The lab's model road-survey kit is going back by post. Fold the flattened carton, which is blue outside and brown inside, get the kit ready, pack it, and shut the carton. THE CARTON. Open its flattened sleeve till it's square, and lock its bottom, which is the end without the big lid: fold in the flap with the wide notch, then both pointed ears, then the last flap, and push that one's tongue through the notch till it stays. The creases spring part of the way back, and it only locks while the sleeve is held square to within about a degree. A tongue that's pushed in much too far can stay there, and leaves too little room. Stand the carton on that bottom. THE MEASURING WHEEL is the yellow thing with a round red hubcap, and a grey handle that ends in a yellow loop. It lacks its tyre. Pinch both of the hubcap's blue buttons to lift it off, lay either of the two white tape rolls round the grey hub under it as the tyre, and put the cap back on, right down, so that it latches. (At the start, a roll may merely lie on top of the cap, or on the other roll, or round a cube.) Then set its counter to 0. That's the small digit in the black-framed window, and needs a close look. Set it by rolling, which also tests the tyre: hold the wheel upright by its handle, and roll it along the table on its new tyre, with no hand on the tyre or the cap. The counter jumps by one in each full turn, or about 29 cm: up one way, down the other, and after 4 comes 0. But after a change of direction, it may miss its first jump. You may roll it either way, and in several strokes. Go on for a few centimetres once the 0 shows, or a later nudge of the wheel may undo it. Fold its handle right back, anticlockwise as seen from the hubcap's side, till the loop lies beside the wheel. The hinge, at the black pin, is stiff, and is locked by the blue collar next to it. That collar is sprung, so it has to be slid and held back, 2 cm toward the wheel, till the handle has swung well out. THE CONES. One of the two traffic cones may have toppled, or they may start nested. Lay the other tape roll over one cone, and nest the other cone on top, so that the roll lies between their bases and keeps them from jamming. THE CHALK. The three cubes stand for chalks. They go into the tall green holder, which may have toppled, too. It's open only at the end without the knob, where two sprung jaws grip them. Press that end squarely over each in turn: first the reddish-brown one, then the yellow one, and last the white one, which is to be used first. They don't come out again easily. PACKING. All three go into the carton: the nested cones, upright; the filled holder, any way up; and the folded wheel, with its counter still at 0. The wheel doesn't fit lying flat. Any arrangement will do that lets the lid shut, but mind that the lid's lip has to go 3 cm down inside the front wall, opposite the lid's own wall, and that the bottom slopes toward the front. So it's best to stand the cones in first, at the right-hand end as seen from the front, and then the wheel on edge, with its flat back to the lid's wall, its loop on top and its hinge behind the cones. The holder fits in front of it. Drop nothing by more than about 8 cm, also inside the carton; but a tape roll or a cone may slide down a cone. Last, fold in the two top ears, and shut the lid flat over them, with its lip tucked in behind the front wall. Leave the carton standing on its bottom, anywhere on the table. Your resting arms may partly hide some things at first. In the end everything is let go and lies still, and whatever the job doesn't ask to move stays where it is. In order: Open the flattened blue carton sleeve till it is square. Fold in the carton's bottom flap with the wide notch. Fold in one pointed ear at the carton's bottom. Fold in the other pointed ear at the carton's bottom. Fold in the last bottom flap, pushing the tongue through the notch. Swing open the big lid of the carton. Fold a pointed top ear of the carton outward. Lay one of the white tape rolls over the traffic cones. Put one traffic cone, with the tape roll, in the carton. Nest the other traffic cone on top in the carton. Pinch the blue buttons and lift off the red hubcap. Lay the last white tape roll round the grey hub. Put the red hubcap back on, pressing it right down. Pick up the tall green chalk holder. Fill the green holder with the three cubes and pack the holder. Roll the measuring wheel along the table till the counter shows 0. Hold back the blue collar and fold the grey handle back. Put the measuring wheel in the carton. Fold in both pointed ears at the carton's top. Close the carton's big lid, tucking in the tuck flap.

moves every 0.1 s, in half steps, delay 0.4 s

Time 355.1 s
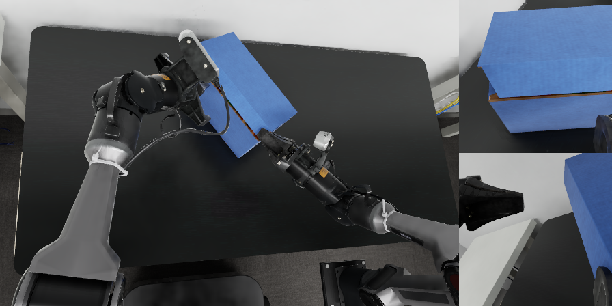C570 R559663303427515567558565549003 L529652324560566545558502419000

R503510497510500490498 L604550557491500508500
R503508497505498493498 L570570535489500509500
R502508496 L539592512486502511500
R503508497511498486498 L514606499485502510500
